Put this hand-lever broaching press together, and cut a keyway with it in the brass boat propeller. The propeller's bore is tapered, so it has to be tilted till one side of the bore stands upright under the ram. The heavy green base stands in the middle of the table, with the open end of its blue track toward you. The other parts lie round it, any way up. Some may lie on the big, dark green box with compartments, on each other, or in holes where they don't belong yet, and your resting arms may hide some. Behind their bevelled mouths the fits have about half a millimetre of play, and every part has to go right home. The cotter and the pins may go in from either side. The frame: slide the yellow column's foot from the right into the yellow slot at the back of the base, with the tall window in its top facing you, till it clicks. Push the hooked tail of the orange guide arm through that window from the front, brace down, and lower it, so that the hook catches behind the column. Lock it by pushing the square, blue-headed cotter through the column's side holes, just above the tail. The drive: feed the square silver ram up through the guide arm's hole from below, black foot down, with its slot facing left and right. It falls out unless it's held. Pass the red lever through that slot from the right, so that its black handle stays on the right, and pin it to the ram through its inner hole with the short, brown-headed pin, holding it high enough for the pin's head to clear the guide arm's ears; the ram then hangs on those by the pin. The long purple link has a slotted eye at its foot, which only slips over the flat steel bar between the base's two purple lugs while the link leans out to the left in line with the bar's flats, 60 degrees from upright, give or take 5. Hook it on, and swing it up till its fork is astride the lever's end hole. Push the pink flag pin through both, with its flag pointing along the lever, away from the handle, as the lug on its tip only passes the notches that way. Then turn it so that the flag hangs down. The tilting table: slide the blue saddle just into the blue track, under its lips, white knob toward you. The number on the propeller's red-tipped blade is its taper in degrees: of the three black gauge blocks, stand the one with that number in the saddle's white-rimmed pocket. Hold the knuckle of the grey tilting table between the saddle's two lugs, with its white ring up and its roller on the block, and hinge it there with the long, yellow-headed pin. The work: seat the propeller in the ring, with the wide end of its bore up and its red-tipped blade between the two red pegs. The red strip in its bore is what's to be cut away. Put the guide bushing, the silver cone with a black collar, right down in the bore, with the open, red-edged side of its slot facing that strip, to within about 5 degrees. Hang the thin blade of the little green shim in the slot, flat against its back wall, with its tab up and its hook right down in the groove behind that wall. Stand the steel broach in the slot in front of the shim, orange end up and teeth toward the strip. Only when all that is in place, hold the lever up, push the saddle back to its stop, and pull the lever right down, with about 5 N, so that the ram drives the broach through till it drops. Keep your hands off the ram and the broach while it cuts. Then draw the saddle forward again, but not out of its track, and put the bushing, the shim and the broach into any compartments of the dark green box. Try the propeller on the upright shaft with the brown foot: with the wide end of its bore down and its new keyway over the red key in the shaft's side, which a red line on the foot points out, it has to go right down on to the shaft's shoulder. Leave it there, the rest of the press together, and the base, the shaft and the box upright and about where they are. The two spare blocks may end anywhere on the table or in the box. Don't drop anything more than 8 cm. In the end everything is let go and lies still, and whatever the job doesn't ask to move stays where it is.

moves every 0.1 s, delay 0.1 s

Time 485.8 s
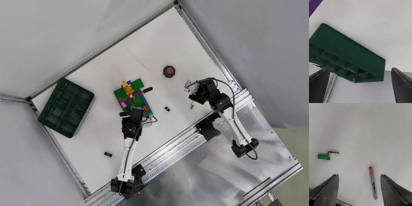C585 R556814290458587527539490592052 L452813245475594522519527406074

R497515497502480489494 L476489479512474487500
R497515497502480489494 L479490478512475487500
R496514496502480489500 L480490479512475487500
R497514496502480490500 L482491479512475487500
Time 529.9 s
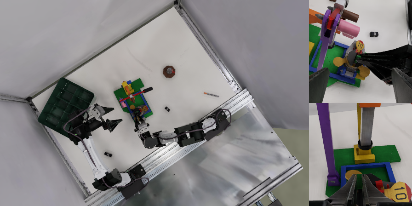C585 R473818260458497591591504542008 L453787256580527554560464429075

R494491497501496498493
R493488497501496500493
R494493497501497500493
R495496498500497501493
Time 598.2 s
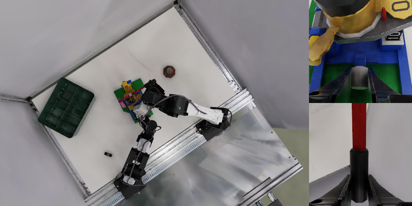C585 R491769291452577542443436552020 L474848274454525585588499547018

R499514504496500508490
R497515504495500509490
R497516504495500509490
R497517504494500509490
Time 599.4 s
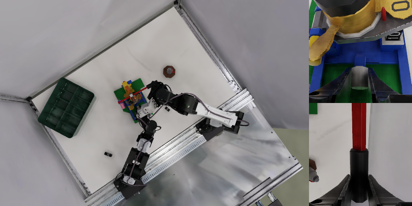C585 R493779292434566535459429557020 L474848274454525585588499547018

R496517502492501506490
R496518503492502506490
R496519503492502506490
R495518502493501506490
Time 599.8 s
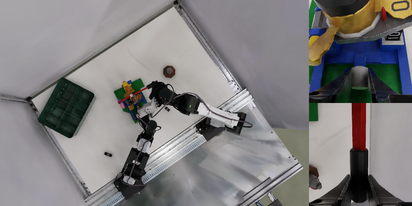C585 R494781292430563533463428559020 L474848274454525585588500547018

R495518503492501505490
R495519503492501506490
R495516502493501504490
R495514502494501503490
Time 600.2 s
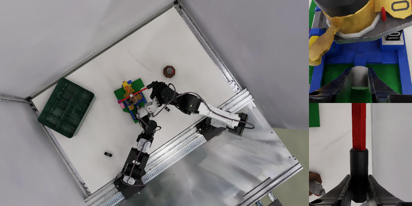C585 R494783292426560531466428561020 L474848274454525585588500547018

R495511501495501501490
R495510502495501501490
R496510502495501500490
R496510502495501500490
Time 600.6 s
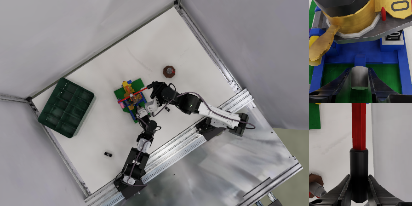C585 R494784292426560530468428562020 L474848274454525585588500547018

R495509501496501500490
R495508501497501500490
R496508501
R497507500
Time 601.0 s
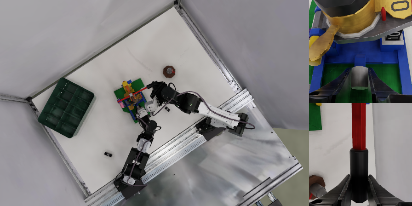C585 R493785293425560529468429563020 L474848274454525585588500547018

R499506500
R501505501
R502504501
R502504501
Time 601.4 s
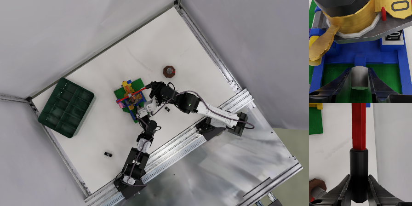C585 R492785293425559528469430564020 L474848274454525585588500547018

R502504501
R503504501
R502503501
R502503501
R502503501
R502503500
R502503500
R502503500
R502503501
R502503501
R502503500
R502507500499500501490
R501511500498500503490
R501511500497500503490
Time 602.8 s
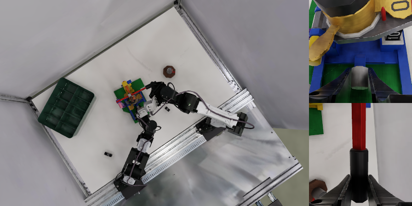C585 R492786292424559528470430564020 L474848274454525585588500547018

R501513500496500504490
R501515500495500504490
R502515500495500504490
R501515499495500504490
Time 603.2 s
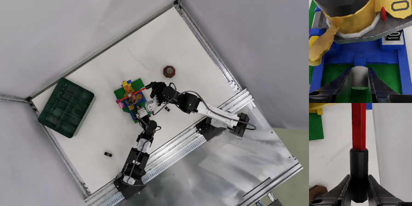C585 R492788293421555527473429566020 L474848274454525585588500547018

R501515499495500505490
R501514499495500504490
R501515499495500504490
R500515499495500505490
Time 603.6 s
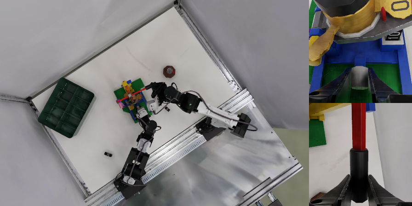C585 R492791293418551525477430567020 L474848274454525585588500547018

R501514499495500504490
R500515499495500504490
R500515499494500504490
R501514498495500504490
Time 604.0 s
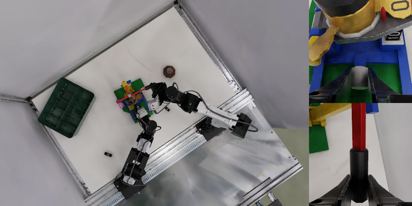C585 R491794292415547524481431569020 L474848274454525585588500547018

R501515499494500505490
R501516498494500505490
R501514498495500504490
R500514498495500504490
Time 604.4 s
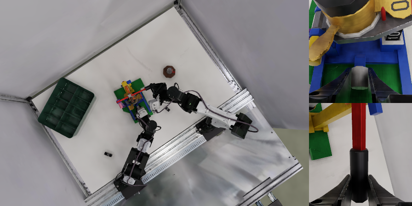C585 R491797292412543522485432571020 L474848274454525585588500547018

R500515498494500504490
R500514499495500504490
R500514498494500504490
R499515498494500505490
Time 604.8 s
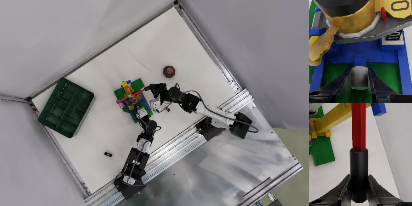C585 R491800292410538521488433573020 L474848274454525585588500547018

R499514498495500504490
R498514498495500505490
R498515498494500505490
R498513498495499504490
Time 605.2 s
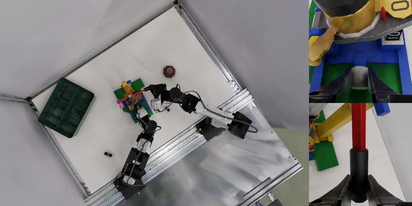C585 R490802292408534520492435576020 L474848274454525585588500547018

R498513498495499504490
R496509498497498506490
R495502496500497506490
R494500497501497507490
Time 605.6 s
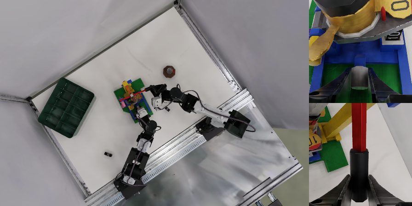C585 R491809292407532519497442581020 L474848274454525585588500547018

R493500496501497508490
R494499496501497507490
R493499496501496508490
R494499496501497507490
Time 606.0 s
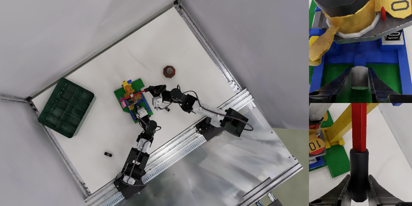C585 R490811292406527519500444583020 L474848274454525585588500547018

R494500496501497507490
R494500496501497507490
R494501496500497507490
R494502496499497507490
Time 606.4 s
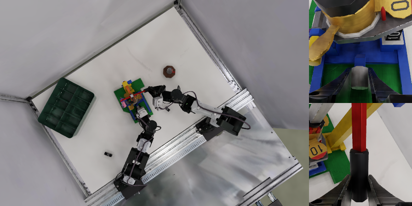C585 R489813292404522518503445583020 L474848274454525585588500547018

R495502495499498506490
R496501496498498504490
R497501497497498502490
R497501497497499500490
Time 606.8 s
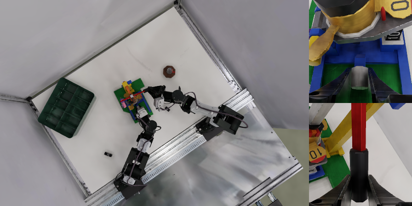C585 R488813291403516517505443582020 L474848274454525585588500547018

R497502497497499500490
R497501496497499500490
R497502497497499500490
R497502497497499500490
R497502497497499500490
R499501499499500500490
R500500501500501500490
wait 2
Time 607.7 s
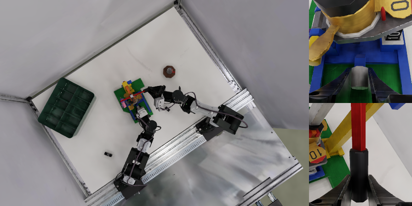C585 R488813291403516517505443582020 L474848274454525585588500547018

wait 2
R500501501500500499530
R500501501500500499530
R500501501500500499528
R498491500502499502500
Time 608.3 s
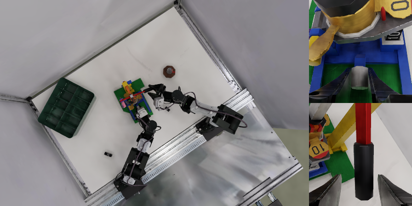C585 R489817292404520518504446584048 L474848274454525585588500547018

R496482500504499505500
R495481500504499506500
R495481501504499506500
R496485499503498504500
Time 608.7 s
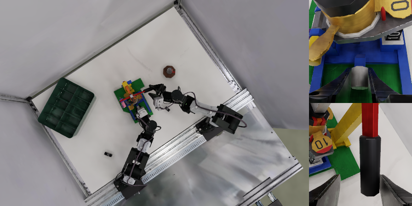C585 R489818292404522518504446584049 L474848274454525585588500547018

R497489497502497502500
R502489494502497502500
R507489493501497501500
R513489490
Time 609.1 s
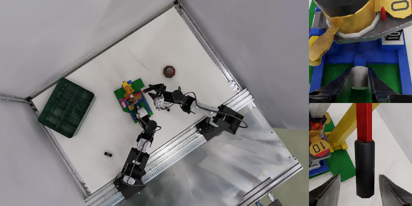C585 R489815291403519518505445583049 L474848274454525585588500547018

R517493488
R517502488499498497500
R520502489499499497500
R524500490500500497500
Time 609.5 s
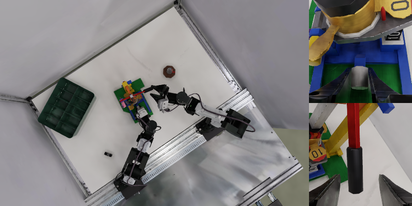C585 R493808289403514518507443582049 L474848274454525585588500547018

R520503492500500497500
R512505494499500497500
R505514497498499495500
R503521497497499493500
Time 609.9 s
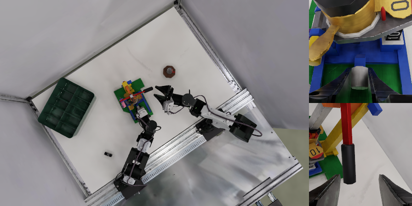C585 R498803288402510519510442581049 L474848274454525585588500547018

R502519497498499493500
R502518497498499494500
R502515498499499495500
R501512498499499496500
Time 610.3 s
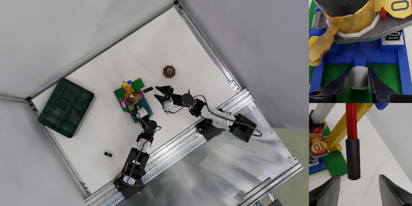C585 R499806287403514519508444582049 L474848274454525585588500547018

R500506499
hold
R499498499
R499496500
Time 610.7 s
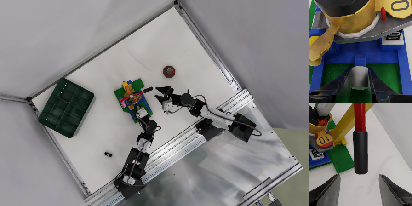C585 R499809287403518518506444583049 L474848274454525585588500547018

R499497500
R499497500
R499497500
R499497500
R499497500
R499497500
R499497500
R499497500
R499497501
R499497500
R499497501
R499497501
R499497500
R499497500 L498501499500498499490
R499497500 L495502496500497499490
R499497500 L497503492500497499490
R499497501 L499504487499497499490
R499497501 L503504481
R499497500 L506505474498497500490
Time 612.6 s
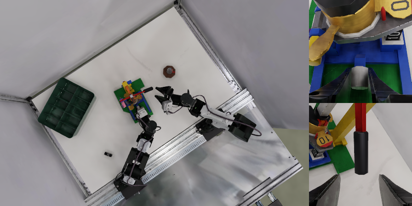C585 R499809287403518518505444583049 L474848273455525586588500547018

R499497500 L507506468498497500490
R500498501 L509506465497497500490
R500498500 L509506465497497500490
R500498500 L509506466497497500490
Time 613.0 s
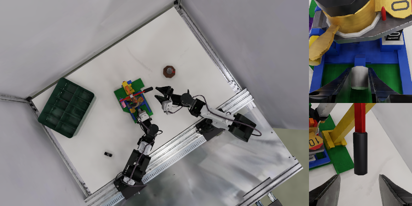C585 R499809287403517518505444583049 L477848268455524586589499546018

L509506466496497500490
L508506466496497501490
L508506468496497501490
L507506470496498501490
